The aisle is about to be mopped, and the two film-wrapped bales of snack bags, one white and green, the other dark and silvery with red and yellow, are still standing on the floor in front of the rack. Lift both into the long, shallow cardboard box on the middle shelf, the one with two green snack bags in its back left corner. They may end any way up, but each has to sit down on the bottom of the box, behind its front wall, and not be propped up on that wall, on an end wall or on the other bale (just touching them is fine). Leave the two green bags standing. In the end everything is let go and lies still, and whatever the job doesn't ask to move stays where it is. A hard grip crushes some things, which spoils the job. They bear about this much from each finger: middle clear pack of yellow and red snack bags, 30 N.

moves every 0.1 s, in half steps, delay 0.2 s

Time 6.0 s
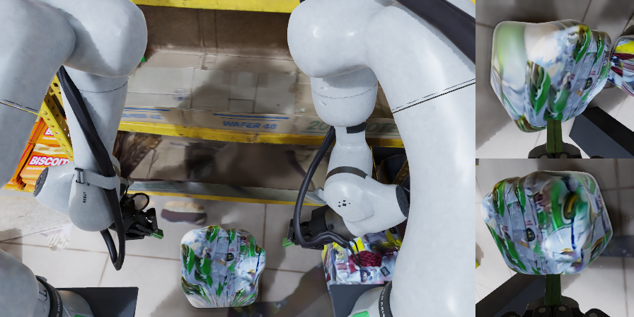C554 R533734342439579506576560475001e542569352 L447734347559581500577444530000e442568351

R495516503 L501516502
R496516498 L503516501
R497516502 L503516501503498501500
R496516505502502499500 L503516501
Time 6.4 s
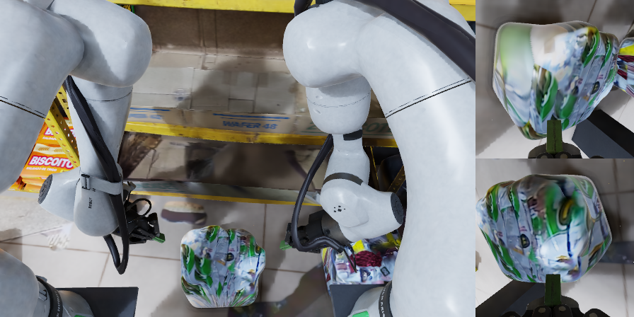C554 R532738342439579507576560475001e541574353 L448739347559581501577443530000e442573352

R496516501 L503516498
R497512499 L503512501
R499506498 L501504502
hold
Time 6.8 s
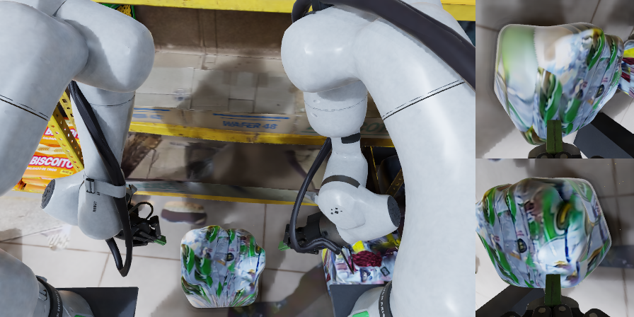C554 R531741343440579509576560475001e541576354 L448741346559581502577443530000e442576353

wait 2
R501526502502500499500 L501524497
R501550504503500498500 L502548492502496499500
R499574506505502497500 L502574489
R496576505506502498500 L502578489503496501500
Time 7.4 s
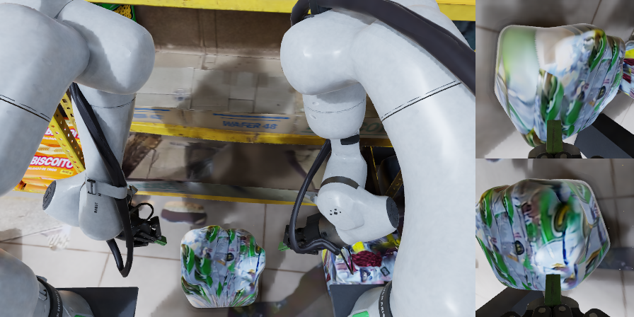C554 R531744343440580509576560475001e541579354 L448744346559581503576443531000e442579353

R497570507506502498500 L504572495503496501500
R497572507506502498500 L507572496504496502500
R496572505508502497500 L507574496506496501500
R495570503508502497500 L508572497506496501500
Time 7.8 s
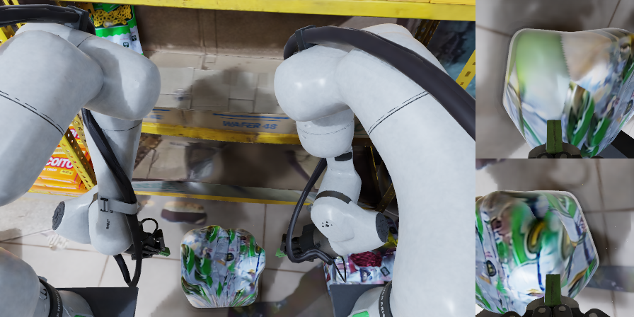C554 R531757344441580512577560476001e540592355 L449757344559581505575443532000e442592354

R488568503507502500500 L513568498508498497500
R482560505508500502500 L517560503509498496500e481562493
R482554502508500502500 L517554503509498496500e478554493
R491528501 L507530503
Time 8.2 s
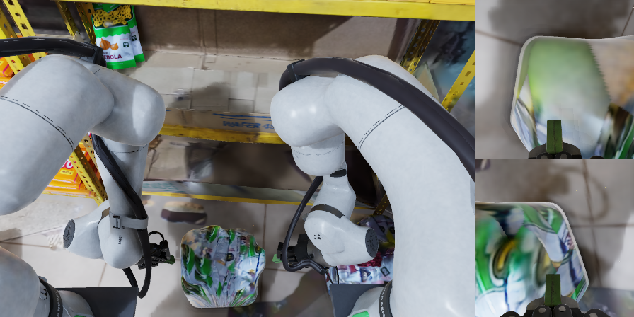C554 R530772345442580518577560478001e539606353 L451772343559580511574441531000e441607353

R487518502506500501500e511518498 L511518502507500496500
R481514503508500504500e514518500 L520514501509500492500
R478520500508502504500 L522522500511500491500
R487518499508502504500 L512522499510500493500
